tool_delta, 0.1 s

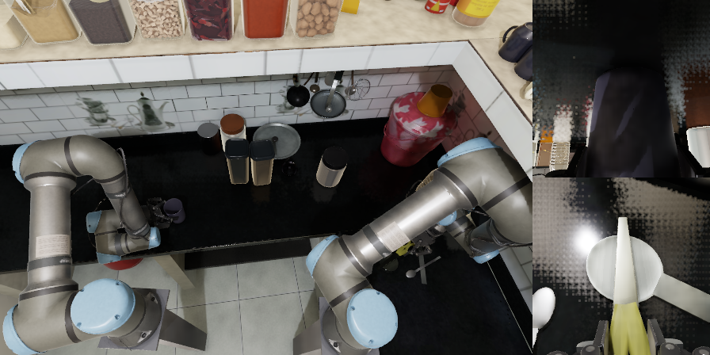R 612 1170 409, -47 84 -29, -53 0 85, 37. L -365 1128 560, 78 48 40, -46 0 89, 73. Camera 1199, 2 84 55, 100 -3 0

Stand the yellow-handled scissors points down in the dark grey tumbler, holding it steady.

R515500463500500500464 L500500500500500500460
